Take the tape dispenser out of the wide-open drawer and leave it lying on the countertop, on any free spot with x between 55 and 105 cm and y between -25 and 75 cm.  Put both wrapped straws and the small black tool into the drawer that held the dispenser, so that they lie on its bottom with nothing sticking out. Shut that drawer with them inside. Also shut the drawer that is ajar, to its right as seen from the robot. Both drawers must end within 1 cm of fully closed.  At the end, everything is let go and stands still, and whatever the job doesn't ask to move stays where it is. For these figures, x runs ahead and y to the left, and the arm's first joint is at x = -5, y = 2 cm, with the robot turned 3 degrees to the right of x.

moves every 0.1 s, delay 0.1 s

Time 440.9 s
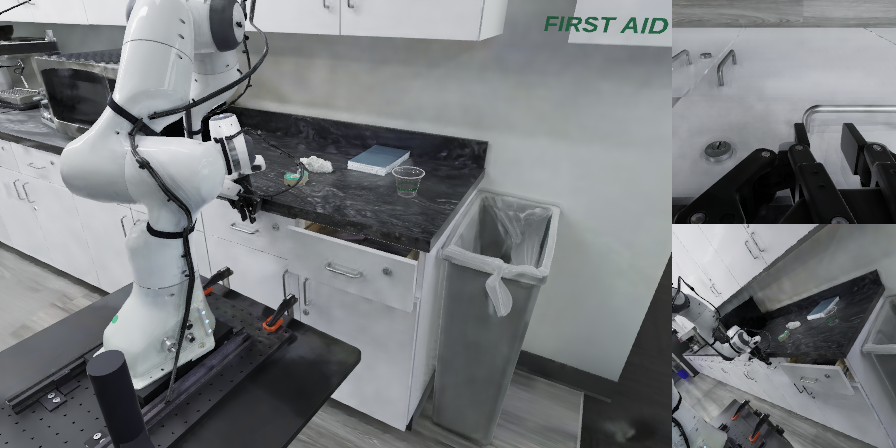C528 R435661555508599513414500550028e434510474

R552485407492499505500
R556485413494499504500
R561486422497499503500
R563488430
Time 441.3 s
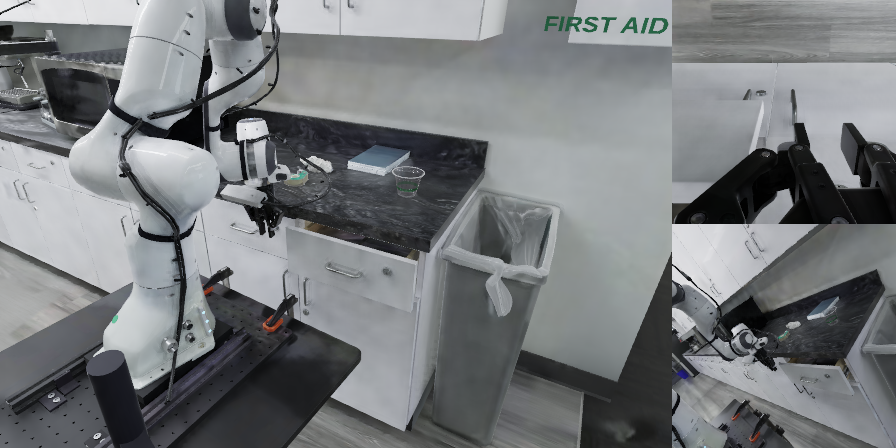C528 R457661530503600503414501551028e448504464

R563489439
R561490446
R552490465504499499500
R543490481507499497500
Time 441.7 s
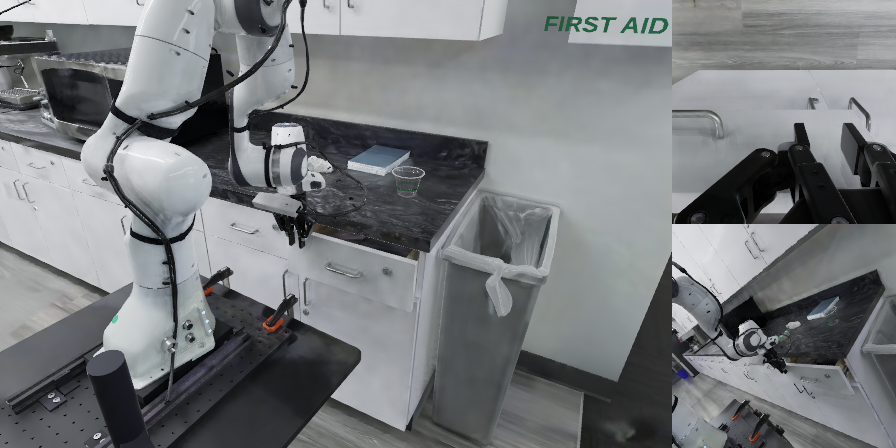C528 R478660517502600503414500551028e458501456

R529491501510499495500
R520493513511499494500
R513496521511498493500
R516495533513499492500
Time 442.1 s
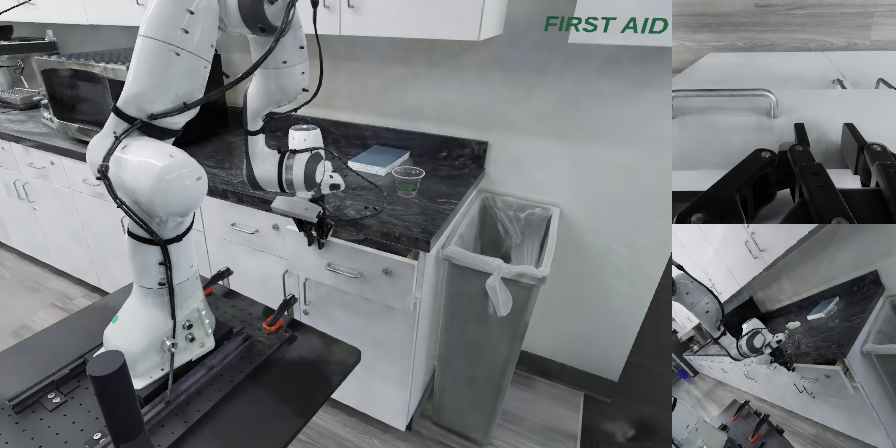C528 R490659515506599511414500550028e461502454

R518494538512499493500
R519493541510500495500
R518492540508501496500
R517492537507501497500
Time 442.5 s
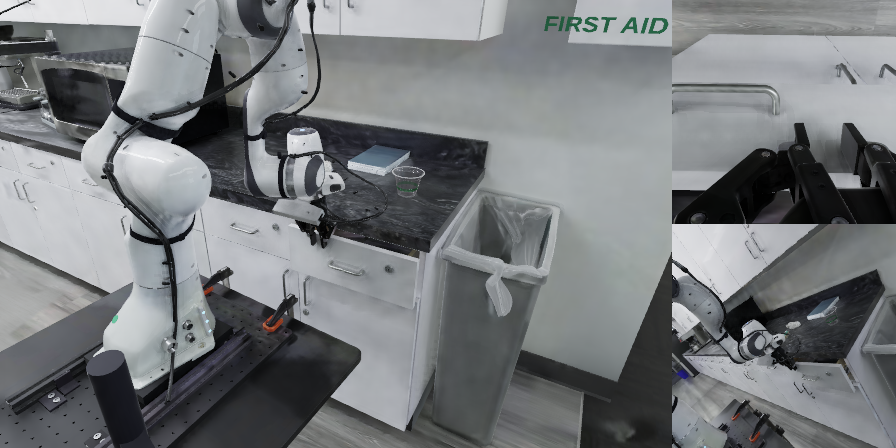C528 R493660520509598515413501549028e461504457

R513492531507501497500
R509493524505501498500
R503495516504501499500
R498498508
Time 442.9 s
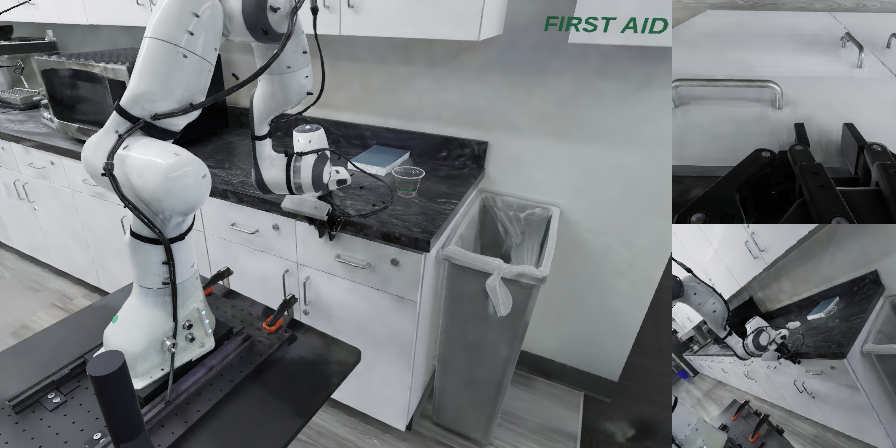C528 R497658526512597519413501549028e462505458

R497499508
R498499509
R498499509
R498499509
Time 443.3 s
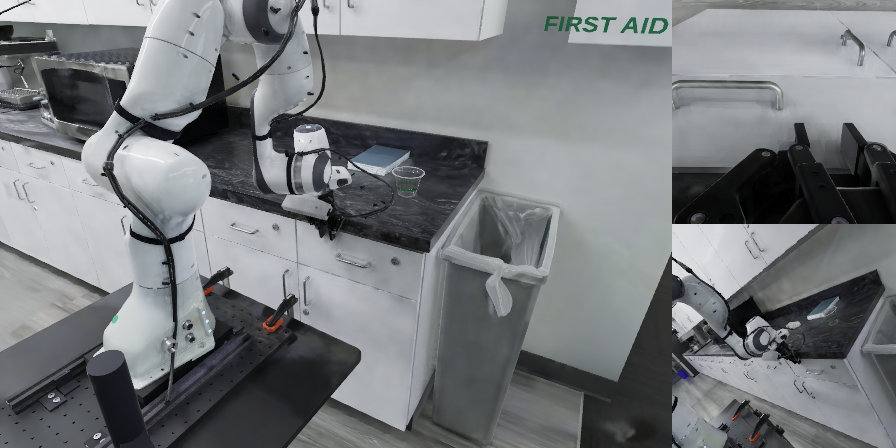C528 R498658527512597519413501549028e462505458

R498498509
R498498509
R498498509
R498498509
R498498509
R498498509
R490495495500501501511
R482493481499501502511
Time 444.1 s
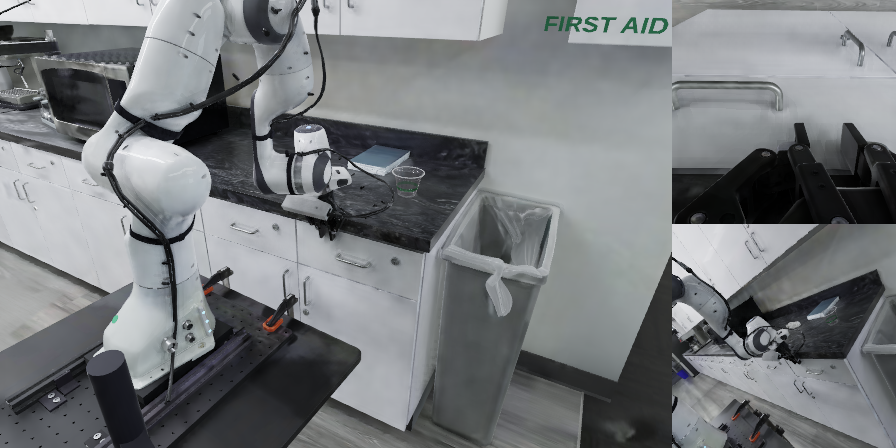C528 R498659527511597519413501549029e462505458

R471479463495501504527
R461465445492501505518
R462445443490500505531
R467430446490500504521
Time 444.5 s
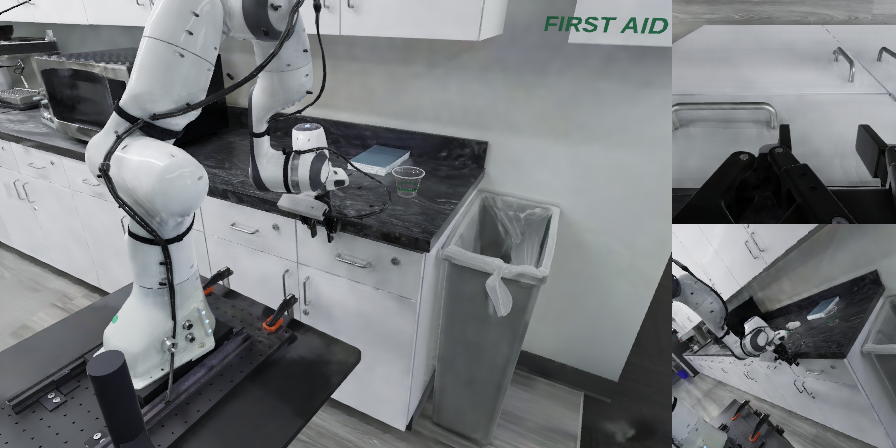C528 R493657522507599515414498550054e462502453

R474428454491499503521
R479433459492499501511
R482449463493499500513
R484462467494499500506
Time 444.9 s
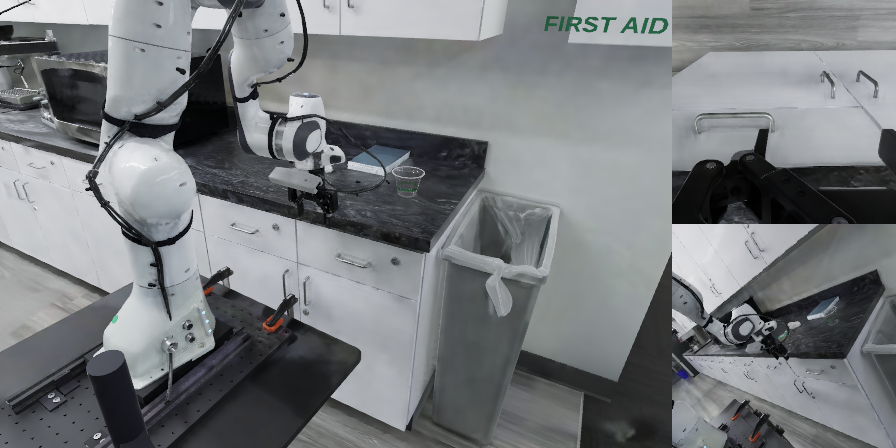C528 R488636514502600508414498550079e452489438

R486478473496499500500
R489488477497500499500
R491495480
R492498482
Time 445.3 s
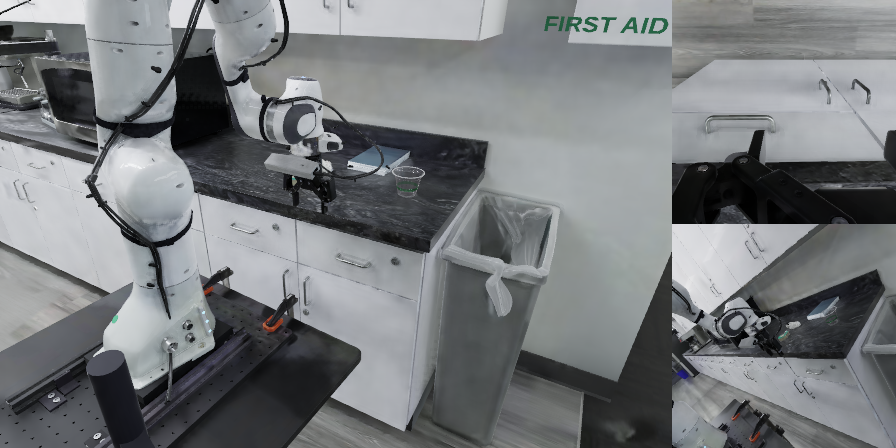C528 R486631511501600506413498550083e445486433

R492498483
R493498485
R493497487
R495496491
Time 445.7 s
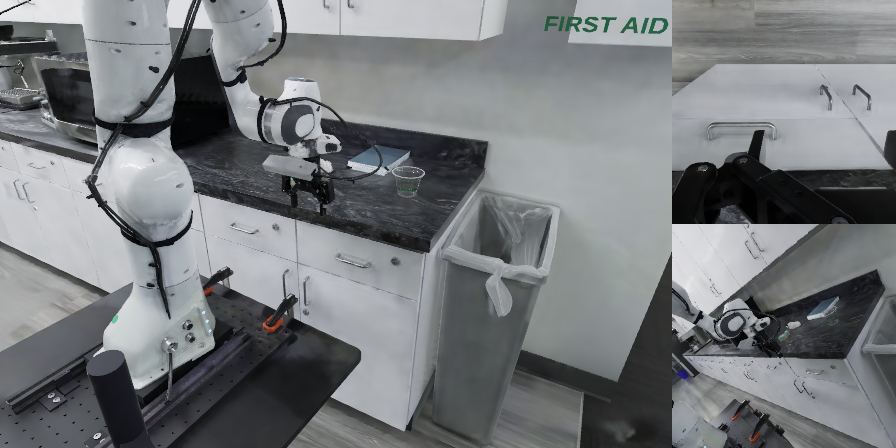C528 R485631508502600505413499550083e443485432

R497496495
R499498498
hold
R500501502
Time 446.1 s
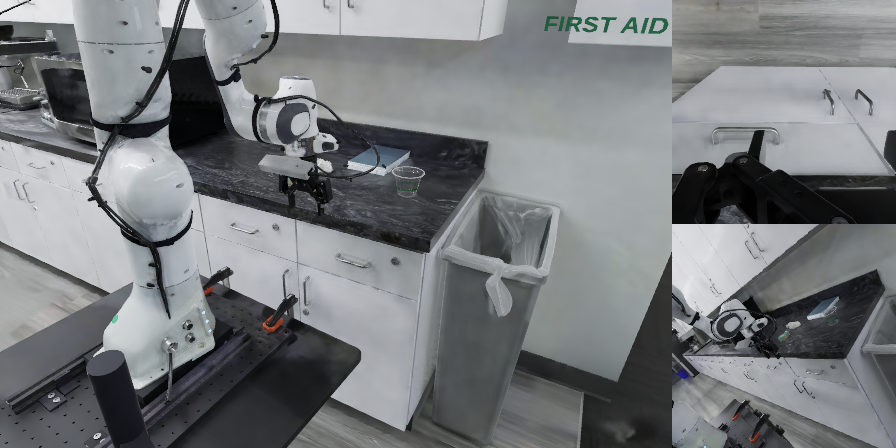C528 R484630506503600504413501550083e441484431

R500502503
R500502503
R500502503
R500502503
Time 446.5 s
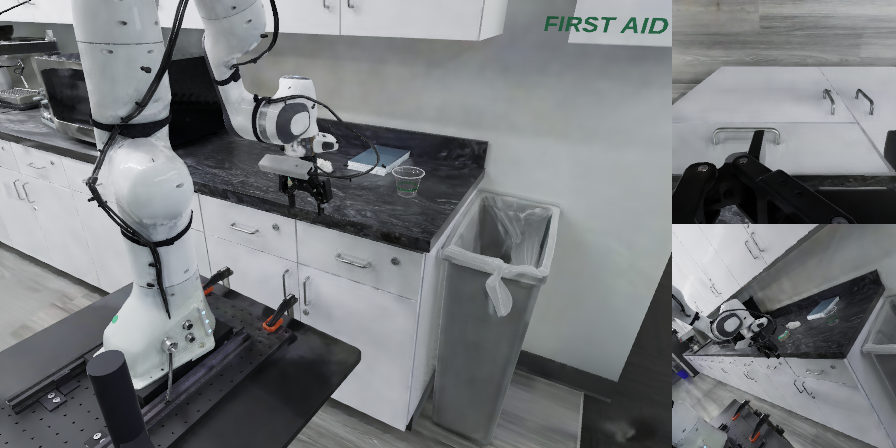C528 R484630506503600504414500550083e441484430

R500502503
R500502503
R500502503
R500502503
R500502503
R500501502
hold
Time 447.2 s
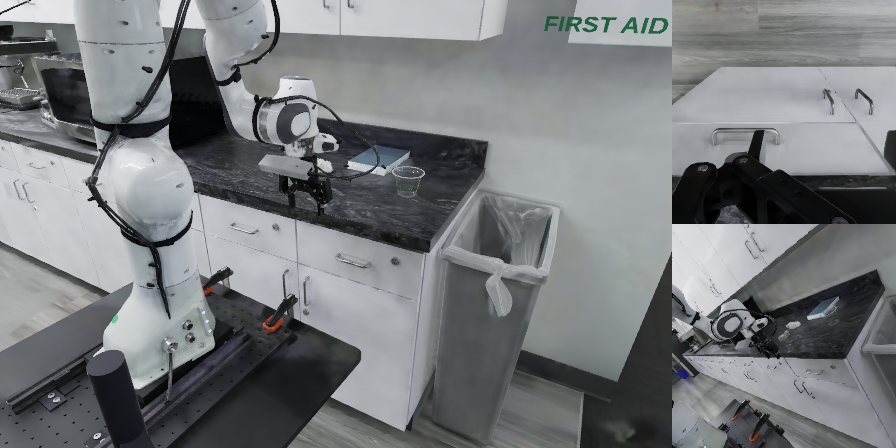C528 R484630507503600504414500550083e441485431

hold
hold
hold
hold
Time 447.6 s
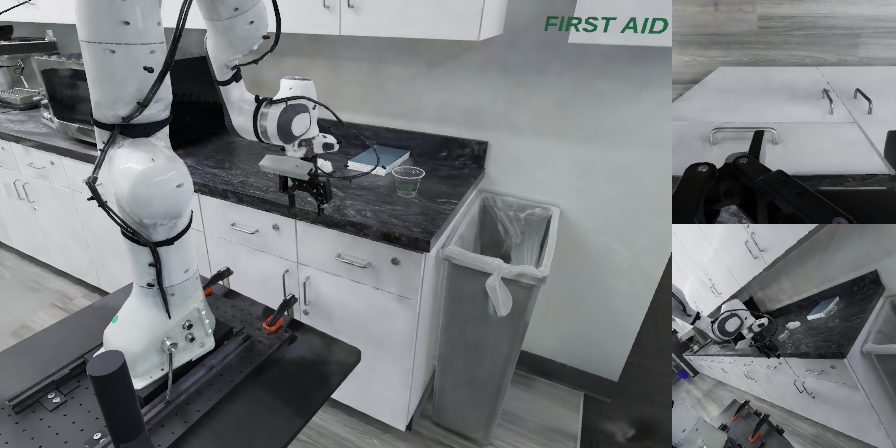C528 R484630507502600504414500550083e442485431

hold
hold
hold
hold
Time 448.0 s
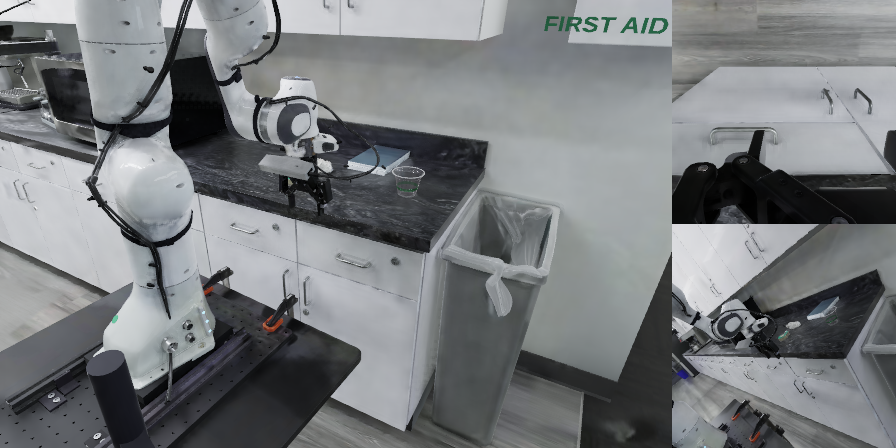C528 R484630507502600504414500550083e442485431

hold
hold
hold
hold
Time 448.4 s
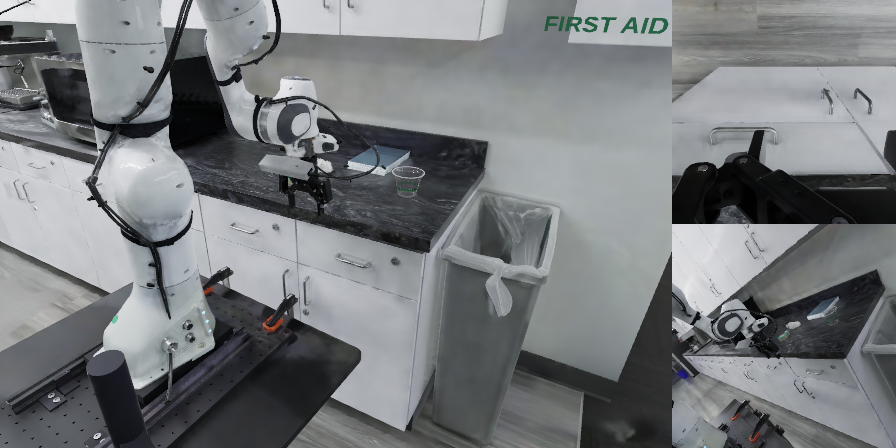C528 R484630507502600504414500550083e442485431

hold
hold
hold
hold
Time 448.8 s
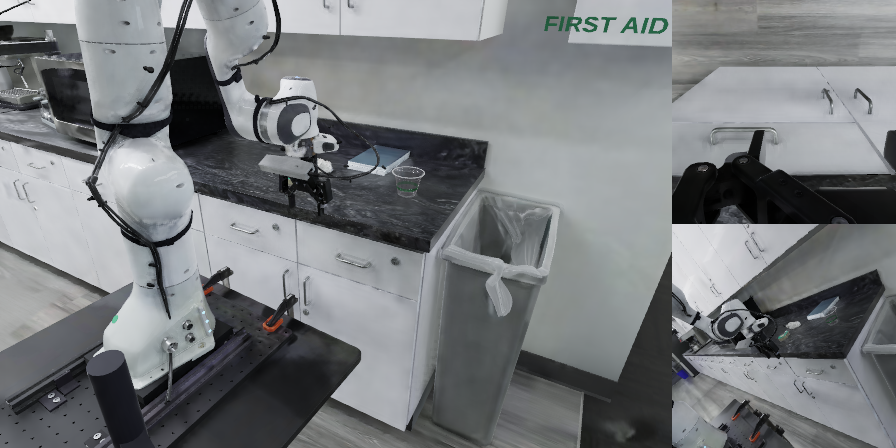C528 R484630507502600504414500550083e442485431

done
